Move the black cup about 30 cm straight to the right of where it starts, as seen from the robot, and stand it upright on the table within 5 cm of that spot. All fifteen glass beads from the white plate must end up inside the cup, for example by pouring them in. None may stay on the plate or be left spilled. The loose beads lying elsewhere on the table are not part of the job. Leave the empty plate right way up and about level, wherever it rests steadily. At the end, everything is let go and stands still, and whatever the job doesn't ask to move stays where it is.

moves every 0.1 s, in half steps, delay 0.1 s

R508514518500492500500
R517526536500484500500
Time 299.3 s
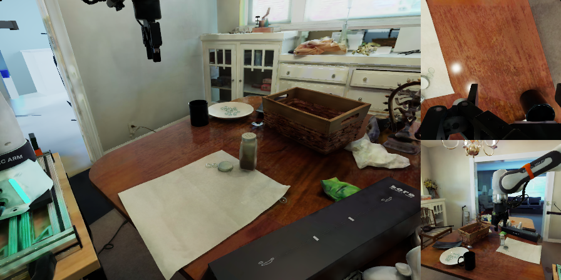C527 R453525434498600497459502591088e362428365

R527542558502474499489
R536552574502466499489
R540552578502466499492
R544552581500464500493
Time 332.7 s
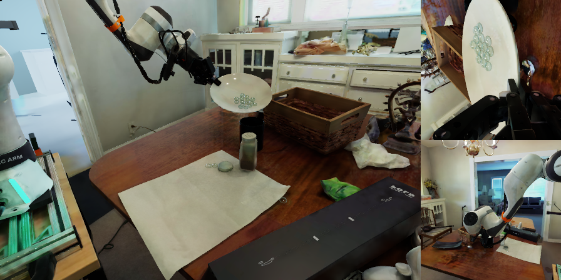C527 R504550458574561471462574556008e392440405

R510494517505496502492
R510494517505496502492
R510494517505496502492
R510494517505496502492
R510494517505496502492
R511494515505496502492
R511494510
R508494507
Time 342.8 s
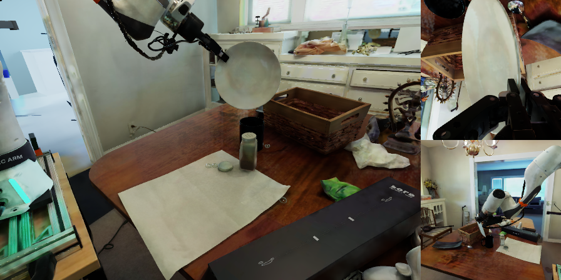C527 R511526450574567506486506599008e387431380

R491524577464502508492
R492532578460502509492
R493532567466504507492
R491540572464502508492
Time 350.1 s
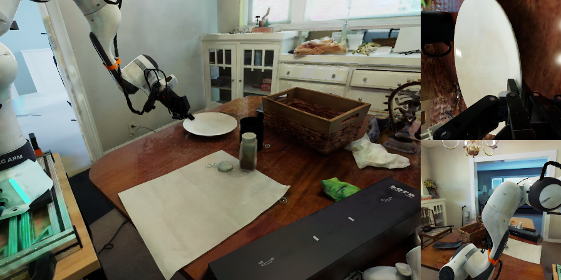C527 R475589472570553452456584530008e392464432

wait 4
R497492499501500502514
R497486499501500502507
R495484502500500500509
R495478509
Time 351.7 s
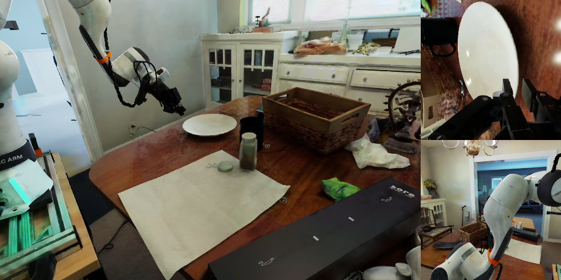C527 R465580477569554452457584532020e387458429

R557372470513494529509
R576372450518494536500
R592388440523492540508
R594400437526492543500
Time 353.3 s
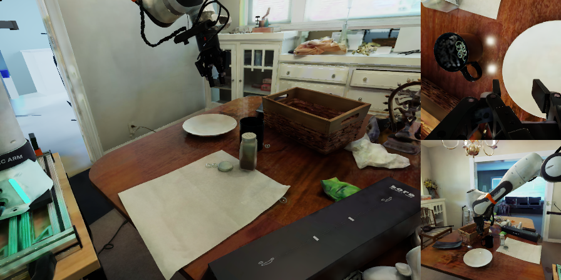C527 R504547445517595474422529556043e402441397

R607496464507494530505
R600496469508494527505
R593498477506492523500
R583498484507492519500
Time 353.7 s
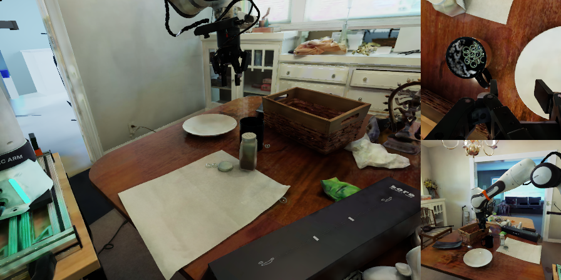C527 R514546437502597478420515558048e411447398

R569498493504492514500
R562498496503492512500
R554498497504492509500
R549498497504492509500
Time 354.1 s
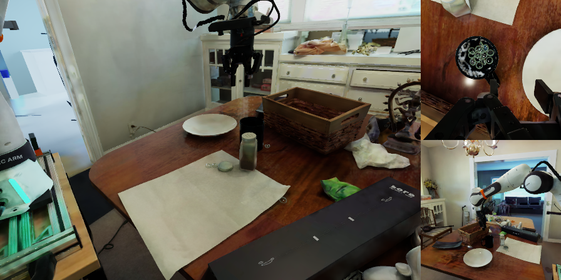C527 R521546434494598480419507559048e418453399

R548498494503492507500
R547498492503492507500
R547498492505492506500
R545498493505492506500
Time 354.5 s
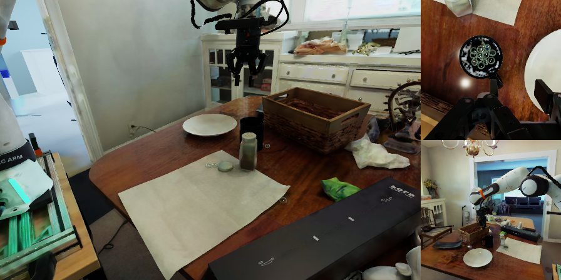C527 R523546433490598481419503559048e422457399

R540498495503492503500
R534498498503492501500
R529498500503492501500
R525498502503492501500
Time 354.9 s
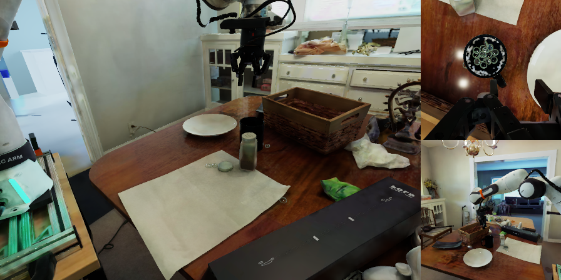C527 R526546432488598482419501559048e425459399

R524498500503492501500
R526498499502492499500
R525498497502492499500
R525498497502494499500
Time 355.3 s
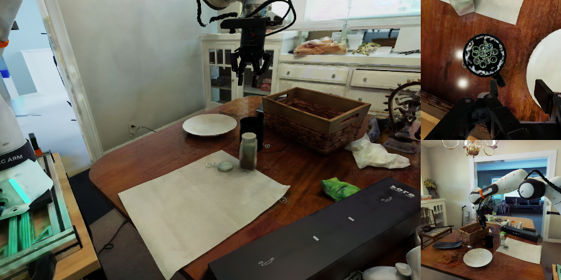C527 R526546432488598482419501559048e425460399

R525498497502494499500
R525498497502494499500
R523500498502494499500
R523500498502494499500
R523500496502494499500
R521498497502494499500
R520496500502494499500
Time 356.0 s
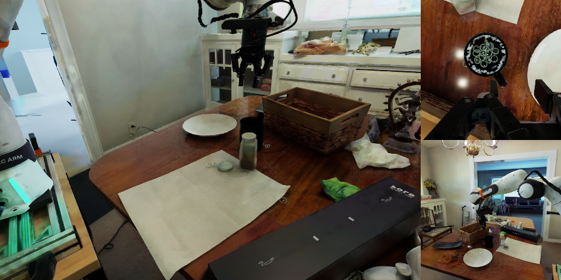C527 R526547432488598482419501558048e426460399

R518494501502494499500
R518494501500494500500
R517496499
R517496499
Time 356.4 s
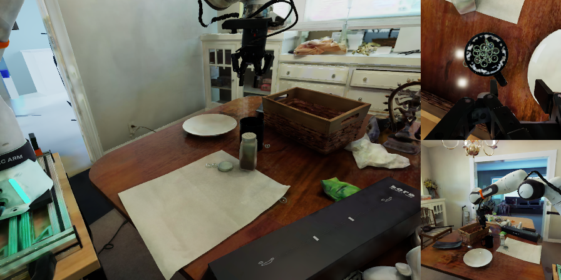C527 R527546432488598482419501558048e426460399

R517496499502494499500
R517496499502494499500
R517496499
R517496499
R517496499
R509504491506490495500
R501514484510484493500
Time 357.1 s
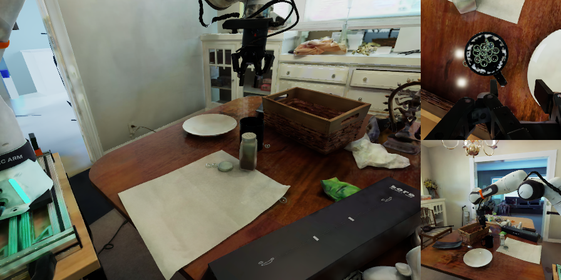C527 R527546432488598482418500557048e426461399

R487530471517476490495
R466540460525470487495
R452546458525472487494
R445544461523476487500
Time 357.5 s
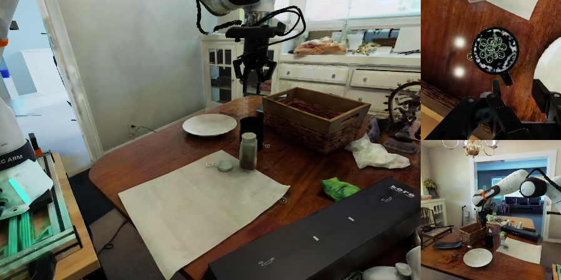C527 R529552429493599488412499548043e425457396

R444538469519480489500
R450532477516484491500
R460518485512488492500
R469514490507492492500
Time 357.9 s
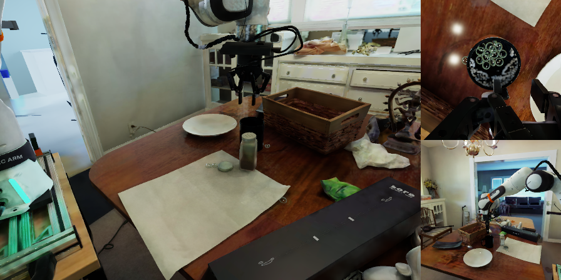C527 R524559424497600496408499540041e420451391

R478512495506494493500
R483512497506496493500
R486514498504496494500
R489514496505496496500
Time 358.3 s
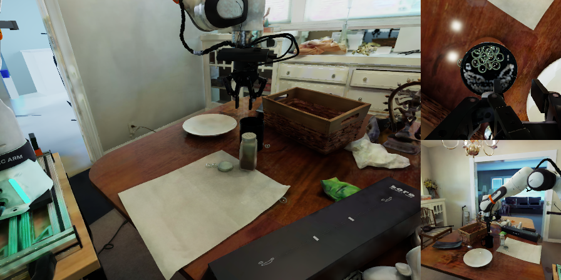C527 R522562424498600497407499538041e419449390

R489514496505496496500
R494512496505498496500
R495508498504498494500
R497504499504498494500
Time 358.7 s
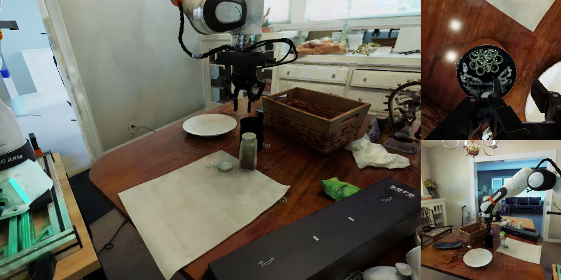C527 R521564423498600498407499537041e419449390

R497502499504498494500
R497500499504498494500
R497500497504498494500
R497500497
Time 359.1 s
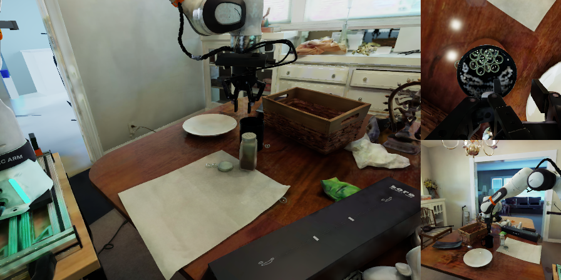C527 R521565423498600498407499537041e419449390

R495498498
R495498498
R495498498
R495498498
R495498498
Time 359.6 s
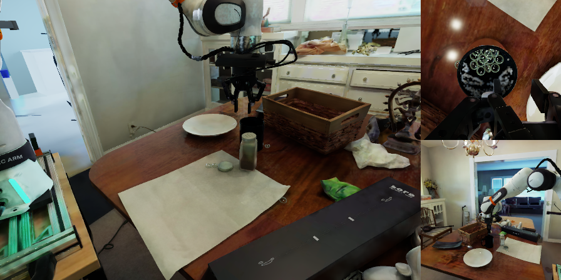C527 R521565423499600498407500537041e419449390

R493496499
R493494499
R495492498
R497494499
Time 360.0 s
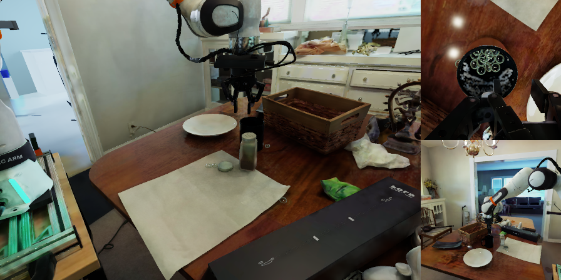C527 R521565423500600499407501536041e418448390

R497496499
hold
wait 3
R500522500
R497546499
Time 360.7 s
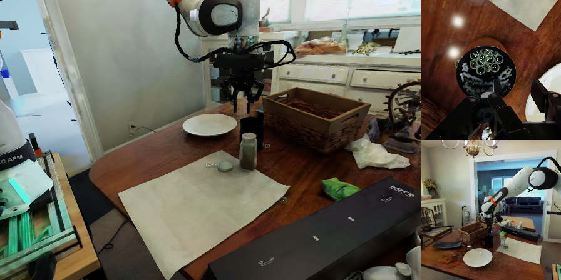C527 R521565423501600500407501536041e418448389

R497568499501500502495
R499584498499500503495
R504580500498500501493
R509572500
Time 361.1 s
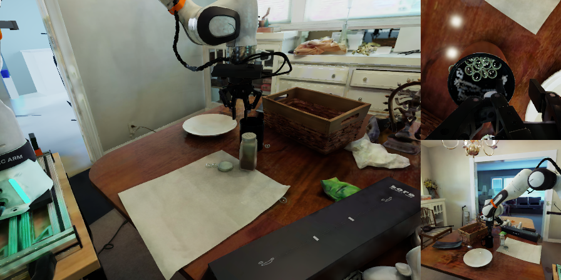C527 R519572423500600500407500536035e419449390

R511548504500500500465
R511528504500500500468
R511514504500500500471
R512508503500500500482
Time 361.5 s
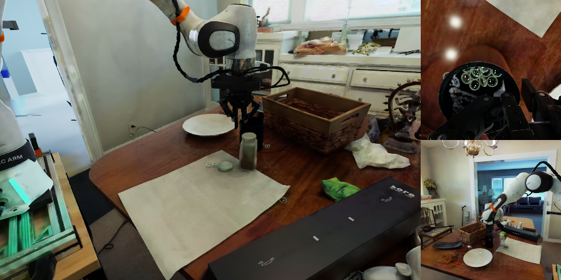C527 R519579423500600500407500536013e422452391

R510508502500500500491
R508508503498500501491
R508508503498500501491
R508508503
R508508503
R508508503
R508508503
R508492503
R508476503
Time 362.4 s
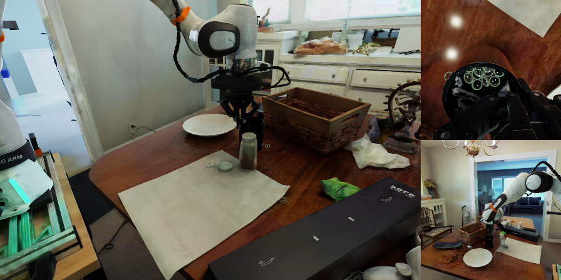C527 R519579422501600500407501536009e422452391

R494468505
R479462507
R467468509
R459474506
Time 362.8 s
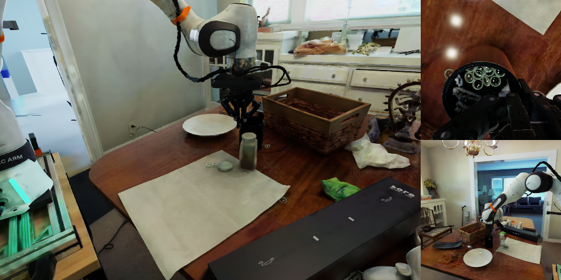C527 R519578424501600500407501536009e422452391

R459476501
R464482499
R472490495
R478496495
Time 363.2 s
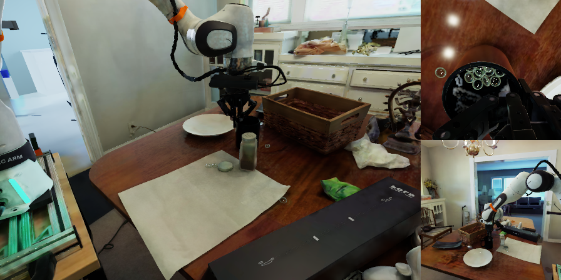C527 R516578425500600500406500535009e421451391

R480496494
R480502496
R480508496
R480514496
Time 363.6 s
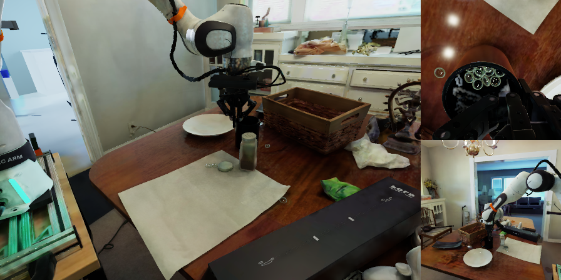C527 R516578425500600500406500535009e420451391

R480514496
R482514495
R482514495
R482514495
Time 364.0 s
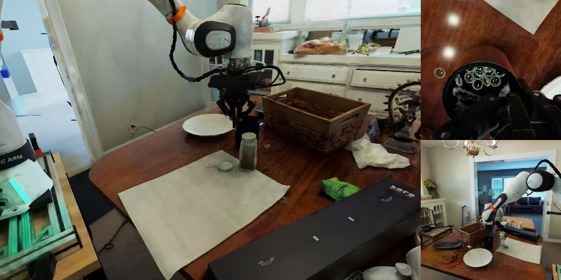C527 R516578425500600500406500535009e420451391

R482514495
R482514495
R482514495
R482512495
R484512494
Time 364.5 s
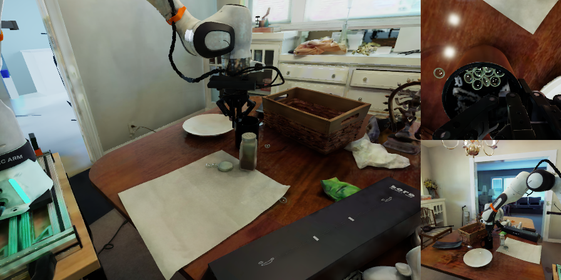C527 R516578425501600501406500535009e420451391

R484512494
R484512494
R484512494
R484512494
R484512494
R484512494
R484512494
R484512494498502501525
R484512494498502501525
R484512494498502501524
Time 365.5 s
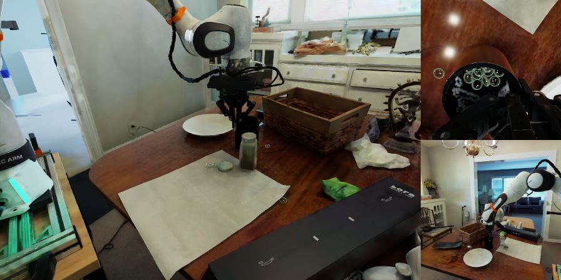C527 R515579425500600500406500535014e420451391

R492504497497502499514
hold
R502494499
R502492499
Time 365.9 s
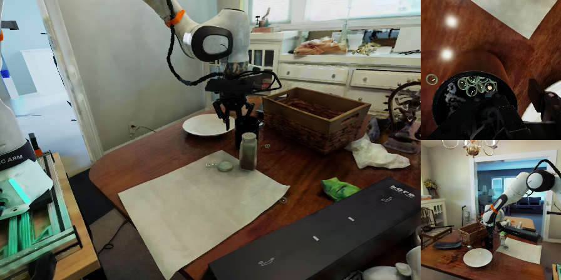C527 R513581424499600500406499535034e420451391

R502492499
R502494499
R501494497
R501494497
R501494497
R501468497
R501444497
R505404496497506499500
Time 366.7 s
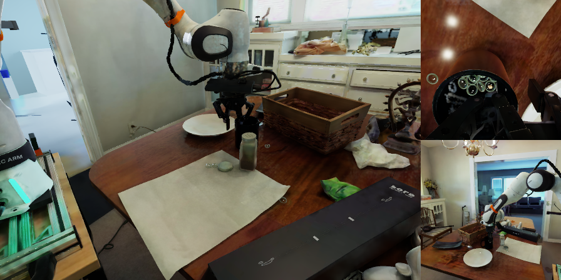C527 R514580425500600500407500536034e419450391

R508372494498510501500
R520384486496524506500
R534408482493536510500
R545446477492544512500
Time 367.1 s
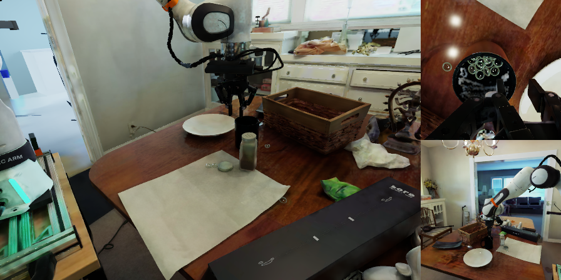C527 R516566425501600500409501542034e416447389

R554476479491548513500
R563494484491550513500
R568502489492552512500
R572502494493552514500
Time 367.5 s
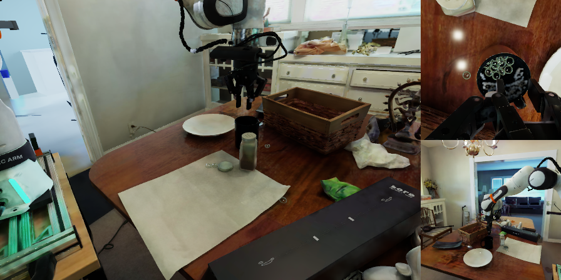C527 R523560421497600497422500562034e419449390

R571500496495552513500
R571496496495552513500
R571496496495552513500
R571496496495552513500
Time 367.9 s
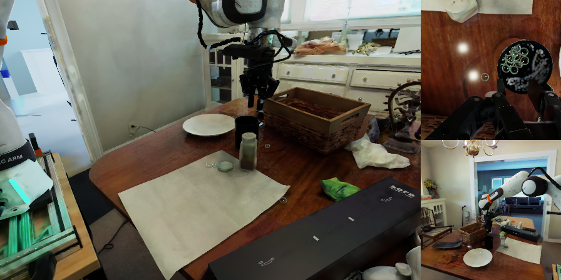C527 R532561419492600495441499581034e427458392

R573496495497552512500
R568502495497550512500
R560508497497548512500
R545508502498536510500
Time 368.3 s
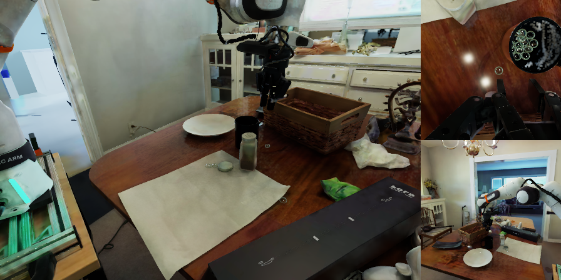C527 R540560417487599495464499593034e435469393

R533516505498530510500
R521518508499528507500
R515518509499526507500
R510514507499522507500
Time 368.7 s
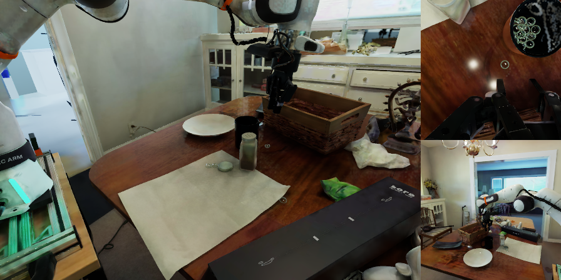C527 R545563417483599496480501598034e440480392

R505512506501520506500
R502512505501518506500
R500512504502518508500e516552493
R497506503502514508500
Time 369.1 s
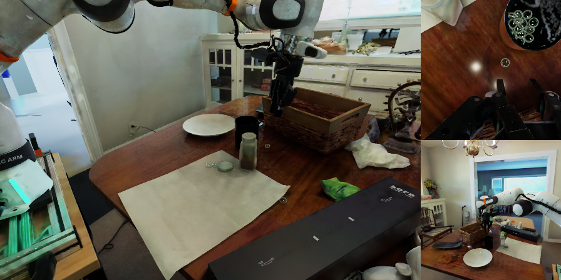C527 R546566417482598497490501600034e443486392

R497502503502508505500
R497498503502504505500
R495494504
R494492505
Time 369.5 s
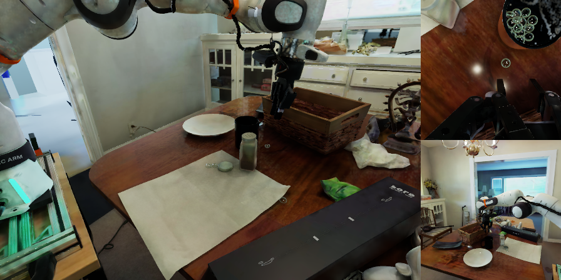C527 R547568417481598497495502600034e444489391

R494494505
R493494503
R493494503
R493494503
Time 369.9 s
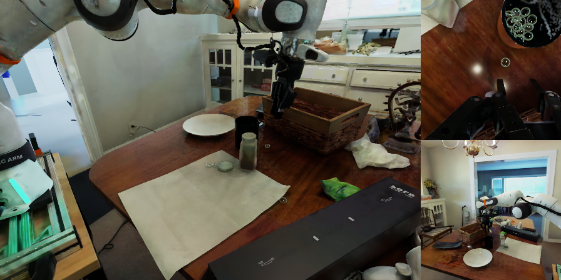C527 R547567417481598497495502600034e444490391

R493494503
R493494503e504508498
R491494504e502508499
R491494504e502506499
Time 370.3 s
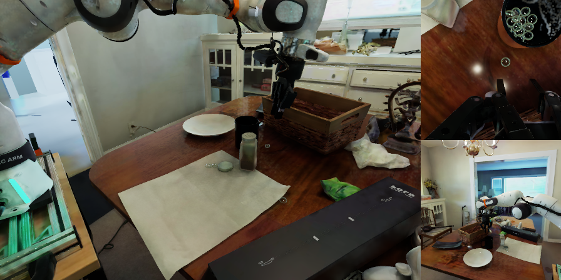C527 R547567417481598497495502600034e444490391

R491494504
R489516501
R488536499
R486566498
R488586497
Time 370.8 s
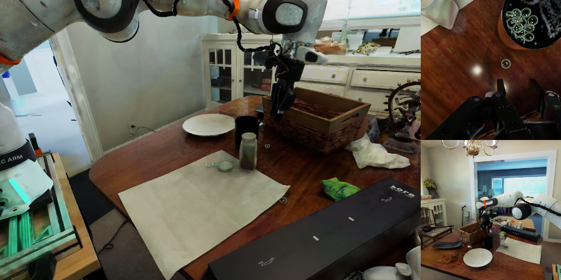C527 R546570417480598497495502600034e444491391

R488578499
R486570502
R485558505
R485542507
